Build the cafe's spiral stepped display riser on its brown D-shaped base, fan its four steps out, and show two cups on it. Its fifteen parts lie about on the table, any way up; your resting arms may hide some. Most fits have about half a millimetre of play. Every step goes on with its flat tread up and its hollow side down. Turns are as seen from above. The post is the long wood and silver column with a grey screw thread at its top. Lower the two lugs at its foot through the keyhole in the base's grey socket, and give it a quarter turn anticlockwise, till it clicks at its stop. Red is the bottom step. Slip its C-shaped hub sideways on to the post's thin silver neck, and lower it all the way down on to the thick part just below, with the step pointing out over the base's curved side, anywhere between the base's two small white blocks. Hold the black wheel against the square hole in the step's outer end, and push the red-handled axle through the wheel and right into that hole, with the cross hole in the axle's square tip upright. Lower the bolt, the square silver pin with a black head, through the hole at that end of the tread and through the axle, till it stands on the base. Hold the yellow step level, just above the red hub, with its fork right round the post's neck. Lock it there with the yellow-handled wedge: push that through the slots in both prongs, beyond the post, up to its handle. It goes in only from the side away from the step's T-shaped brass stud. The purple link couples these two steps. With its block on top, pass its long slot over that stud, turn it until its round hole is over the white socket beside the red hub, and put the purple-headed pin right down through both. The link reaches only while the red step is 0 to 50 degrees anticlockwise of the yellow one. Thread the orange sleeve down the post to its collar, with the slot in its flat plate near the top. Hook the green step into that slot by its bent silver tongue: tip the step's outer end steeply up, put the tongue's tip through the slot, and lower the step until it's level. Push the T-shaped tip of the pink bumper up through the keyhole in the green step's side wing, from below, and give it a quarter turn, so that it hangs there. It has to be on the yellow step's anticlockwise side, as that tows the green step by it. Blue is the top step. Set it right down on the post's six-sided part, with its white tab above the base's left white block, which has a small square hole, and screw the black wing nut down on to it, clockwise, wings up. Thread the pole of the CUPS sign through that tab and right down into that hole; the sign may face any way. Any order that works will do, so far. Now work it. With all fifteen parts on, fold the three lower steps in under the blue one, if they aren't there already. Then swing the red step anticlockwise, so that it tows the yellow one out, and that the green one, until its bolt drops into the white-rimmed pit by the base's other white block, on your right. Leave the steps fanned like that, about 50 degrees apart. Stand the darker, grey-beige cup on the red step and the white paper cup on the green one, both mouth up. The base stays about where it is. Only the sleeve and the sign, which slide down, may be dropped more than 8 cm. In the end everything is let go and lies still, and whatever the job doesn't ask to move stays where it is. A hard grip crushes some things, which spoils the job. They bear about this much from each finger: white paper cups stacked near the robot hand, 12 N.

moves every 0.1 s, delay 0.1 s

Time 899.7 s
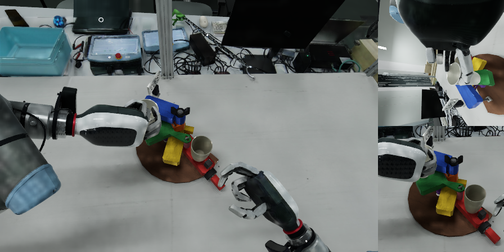C560 R534628280419443483481498598067 L474634336512582555405494530070

L505501502
L504501501
L504500500
L504501500
L504501501
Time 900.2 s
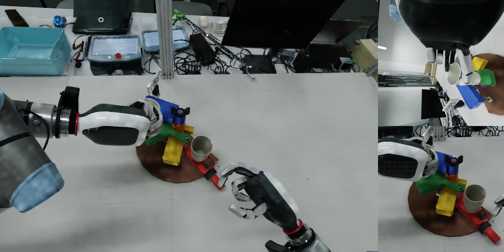C560 R534628280419443483481498598067 L475635337512582555405494530070

L504501501
L504500501
L504501501
L504501501
L504501501
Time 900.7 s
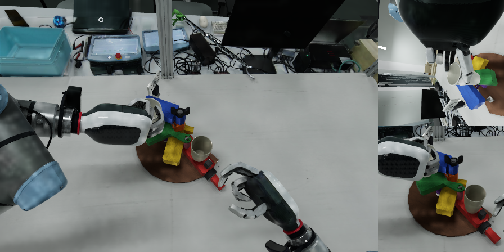C560 R534628280419443483481498598067 L476635338512582555405494530070

L504500501
L503501500
L503500500
L502500499
hold
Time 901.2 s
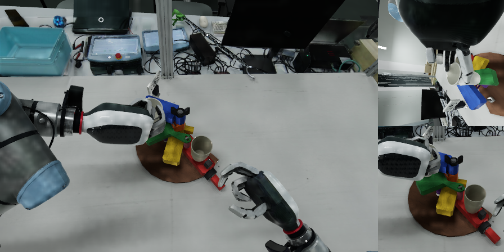C560 R534628280419443483481498598067 L477635338512582555405494530070

hold
L501501499
L501502499
L500502499
L499503499
L499504499
L500504499
L500504499
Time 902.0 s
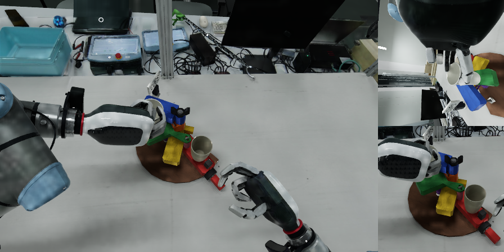C560 R534628280419443483481498598067 L477636337512582556405494530070

L499503499
L499504499
L499504499
L499504499
L499504499
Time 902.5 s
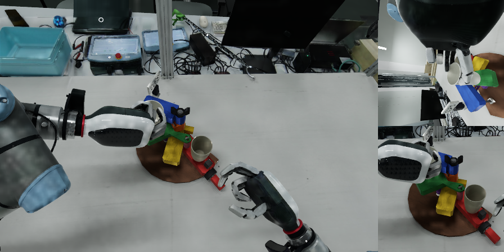C560 R534628280419443483481498598067 L477637337513582556405494530070

L499504499
L499503499
L499504499
L499503499
L499504499
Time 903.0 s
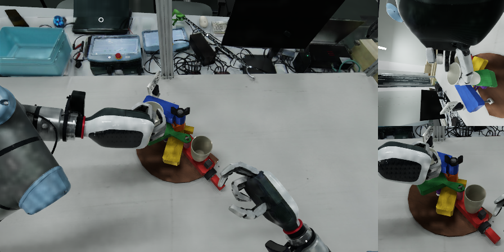C560 R534628280419443483481498598067 L477638337512582556405494530070

L499503500
L499504499
L499504499
L499504499
L499503499
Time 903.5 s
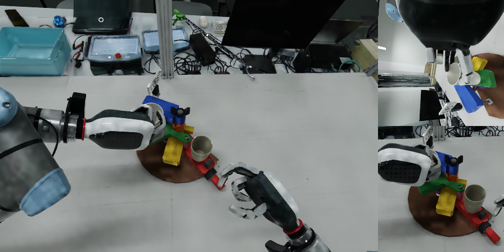C560 R534628280419443483481498598067 L477640336512582556405494530070

L499504499500501501500
L499504499
L499504499
L499502501
L499503500
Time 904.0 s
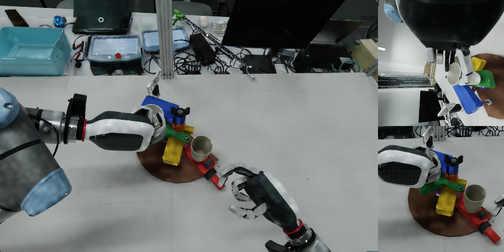C560 R534628280419443483481498598067 L477641336512582555405493531070

L499504500
L499504499
L499504500
L499504499
L499504500
L499504500
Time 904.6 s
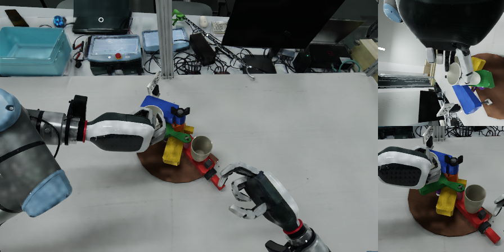C560 R534628280419443483481498598067 L477642336512582556405493531070

L499503500
L499504500
L499504500
L499504500
L499504500
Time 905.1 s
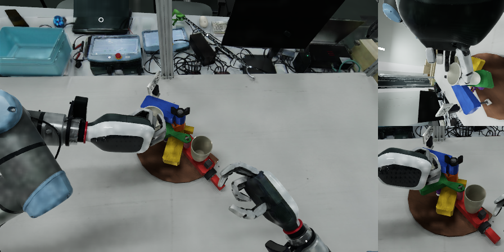C560 R534628280419443483481498598067 L477643335512582556405493531070

L499505500
L499504500
L499504500
L499504500
L499505500
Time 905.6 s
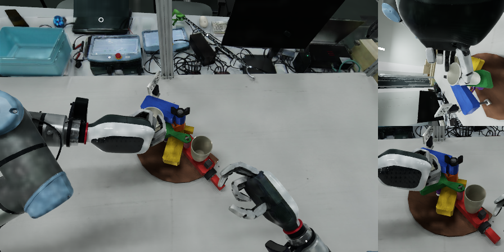C560 R534628280419443483481498598067 L477644335512582556405493531070

L499504500
L499503500
L499503500
L499504500
L500504500
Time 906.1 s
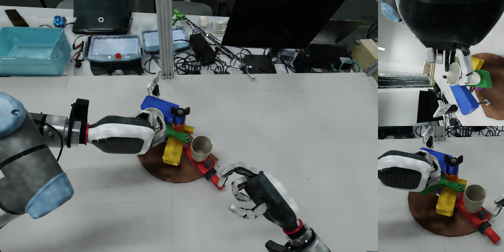C560 R534628280419443483481498598067 L477645335512582555405493531070

L500503500
L500502500
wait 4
L500501500
L500502500
L500502500
L500500500
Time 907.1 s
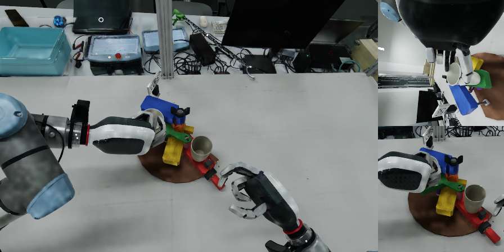C560 R534628280419443483481498598067 L477646336512582556405493531070

hold
L500499500
L499498500
L499497500
L499497500
L499497500
L499497501500500500517
L499498501500500500517
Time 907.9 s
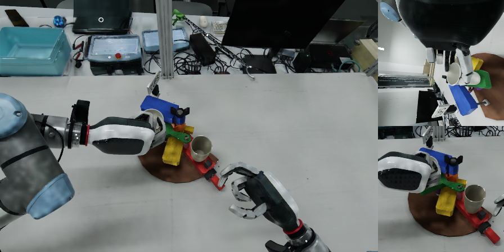C560 R534628280419443483481498598067 L477646335512582555405493531070

L499499501500500500507
L500499500500500500505
hold
hold
L500500500501500500524
L500500500501500500524
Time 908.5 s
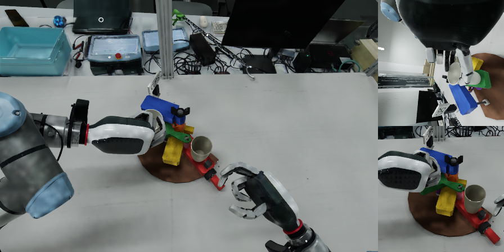C560 R534628280419443483481498598067 L477646335512582555405493531078

L500500500500500500514
L501501499499500500506
L501501499500500500505
L500500501501500500505
L499490496
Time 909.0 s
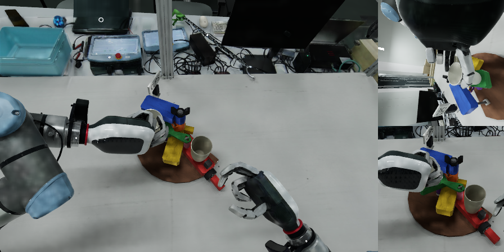C560 R534628280419443483481498598068 L477646336512582556405493531093

L498478492
L495466489
L493463490
L479465486
L466468484
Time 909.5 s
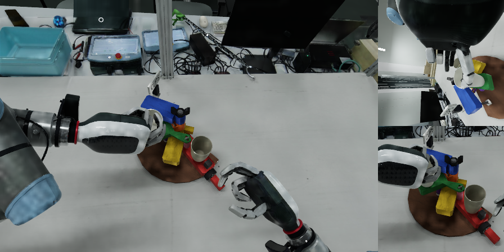C560 R534628280419443483481498598068 L475635331512582556405493531093

L466479487
L476489492
L484496495
L484494495
L484494496
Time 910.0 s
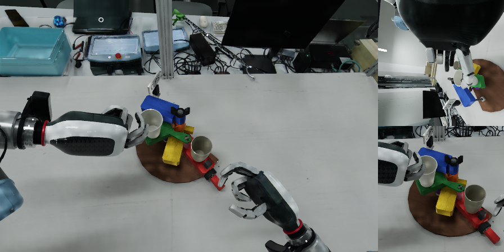C560 R534628280419443483481498598068 L464628326512582556405493531093

L484494496
L484494495
L488495496
L488495497
L487495497
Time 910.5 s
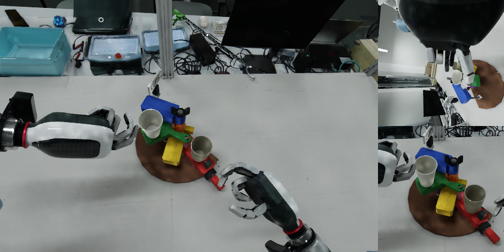C560 R534628280419443483481498598068 L457626324512582556405493531094

L484493495
L485494495
L485494495
L484494496
L484493495
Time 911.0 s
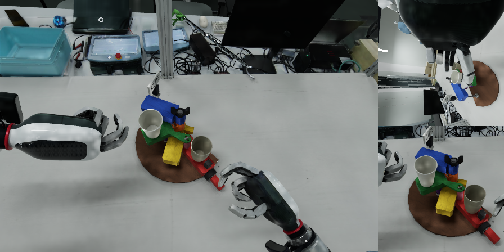C560 R534628280419443483481498598068 L451624322512582556405493531094

L487495497
L488495496
L487495496
L485494495
L484494495
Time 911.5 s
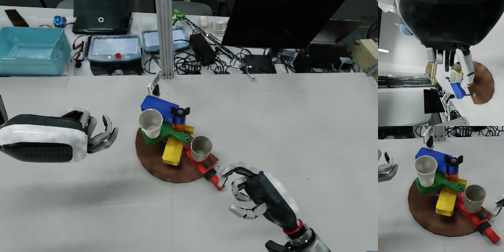C560 R534628280419443483481498598068 L445622320512582556405493531094

L484494495
L484494495
L485494496
L488495497
L488495496
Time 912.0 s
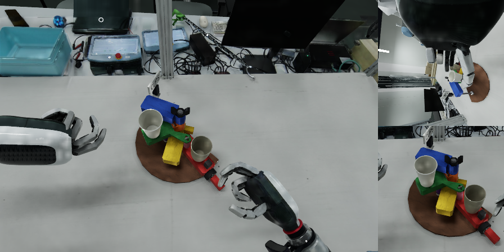C560 R534628280419443483481498598068 L438620318512582556405493531094

L487495496
L485494495
L485494495
L485494495
L484493495
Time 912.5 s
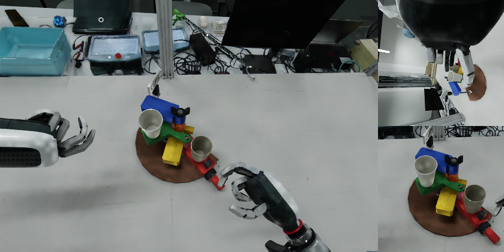C560 R534628280419443483481498598068 L432618315512582556405493531094

L484494495
L488495496
L488495496
L487494496
L484494495
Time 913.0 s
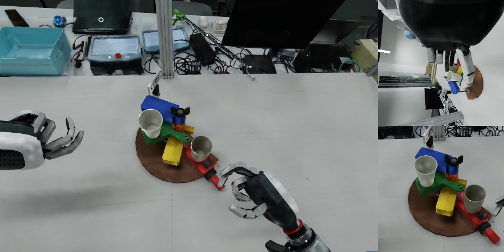C560 R534628280419443483481498598068 L426616313512582556405493531094

L485494495
L485494495
L485494495
L485495495
L488495496
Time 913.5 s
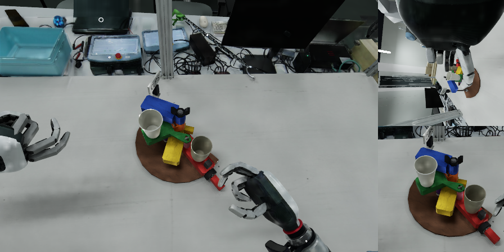C560 R534628280419443483481498598068 L419614311512582556405493531094

L489495497
L490495497
L490496497
L491496497
L492496497
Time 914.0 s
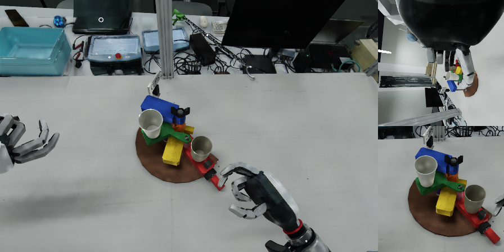C560 R534628280419443483481498598068 L415613309512582556405493531094

L492496497
L493497497
L494497498
L495497498
L495497499
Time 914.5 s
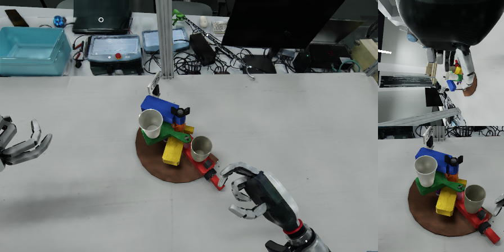C560 R534628280419443483481498598068 L411612308512582556405493531094

L495497499
L496497499
L497498499
L497498499
L497498499
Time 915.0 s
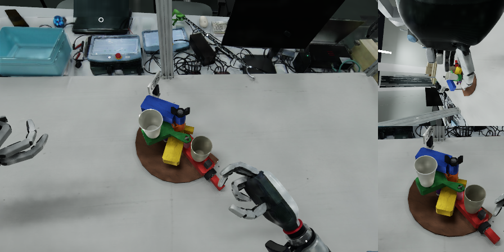C560 R534628280419443483481498598068 L410611308512582556405493531094

L497498499
L498498499
L497498499
L497498499
L497498499
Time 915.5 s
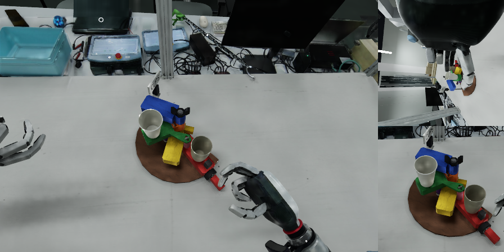C560 R534628280419443483481498598068 L408611307512582556405493531094

L498498499
L498498499
L497498499
L497498499
L498498500
